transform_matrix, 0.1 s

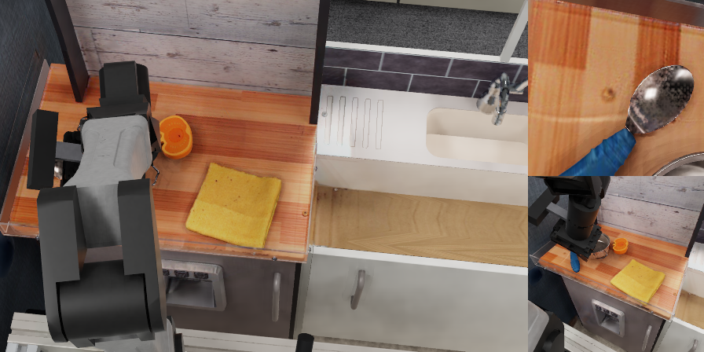R 266 95 105, 13 48 -87, 97 10 21, 32. Camera -203 -152 1128, 44 5 -90, 11 -99 0
matrix: -0.185 0.974 0.135 0.266 0.873 0.099 0.478 0.095 0.452 0.206 -0.868 0.105; gripper: 0.032

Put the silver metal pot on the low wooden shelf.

matrix: -0.185 0.971 0.150 0.268 0.857 0.085 0.509 0.102 0.481 0.222 -0.848 0.104
